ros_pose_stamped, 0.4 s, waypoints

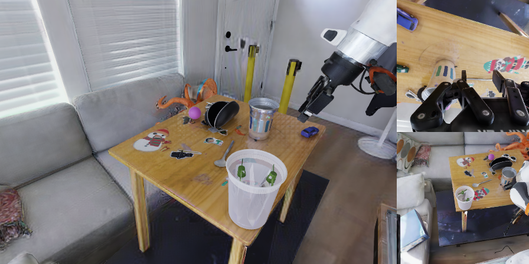R 413 -21 151, 38 8 -92, -20 98 0, 50. Camera 339 593 429, 48 -70 -52, -83 -56 1
pose: {position: {x: 0.4135, y: -0.0205, z: 0.1508}, orientation: {x: -0.096, y: 0.976, z: 0.020, w: 0.195}}
gripper: {position: 0.0500}

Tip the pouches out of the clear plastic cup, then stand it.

pose: {position: {x: 0.4364, y: 0.1454, z: 0.2017}, orientation: {x: -0.165, y: 0.905, z: 0.166, w: 0.356}}
gripper: {position: 0.0281}
